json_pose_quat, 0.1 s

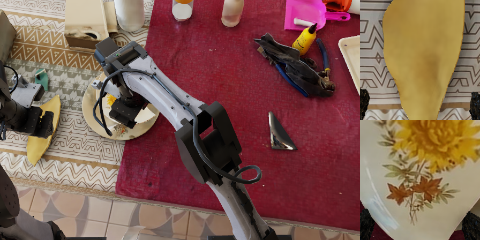R 350 59 54, -3 -1 -100, 87 -50 -2, 80. L 303 320 56, 7 -8 -99, -17 -98 6, 93. Camera -10 -9 903, 37 -5 -93, -1 -100 5
{"right": {"position": [0.350, 0.059, 0.054], "rotation": [0.003, -0.866, -0.500, 0.015], "gripper": 0.080}, "left": {"position": [0.303, 0.320, 0.056], "rotation": [0.036, 0.995, -0.082, 0.040], "gripper": 0.093}}

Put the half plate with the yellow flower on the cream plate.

{"right": {"position": [0.354, 0.062, 0.052], "rotation": [0.003, -0.866, -0.499, 0.007], "gripper": 0.069}, "left": {"gripper": 0.094}}
